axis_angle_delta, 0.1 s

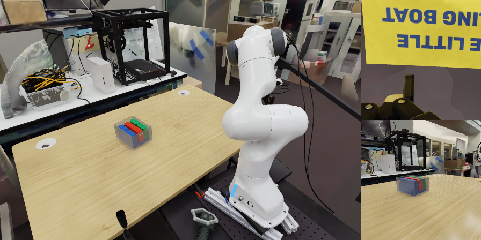R 392 -565 15, -2 2 -100, 100 9 -2, 75. Camera -309 514 693, 70 -46 -55, -55 -84 0

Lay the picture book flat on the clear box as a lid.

position: 0.5 -0.9 -0.8; rotation: -0.65 -0.73 -0.19 1.2; gripper: 7.5
